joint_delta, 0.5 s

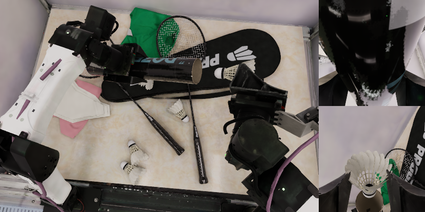R joints 45 69 63 -7 62 74, 352 -156 341, 94 -31 -13, -26 -40 -88, 50. L joints -14 115 109 -66 25 -100, 415 97 188, 16 -48 -86, 97 -8 22, 62. Camera 154 23 771, 25 2 -97, 10 -99 0

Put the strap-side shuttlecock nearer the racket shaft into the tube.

R556604522544550537498 L500500500500500500459
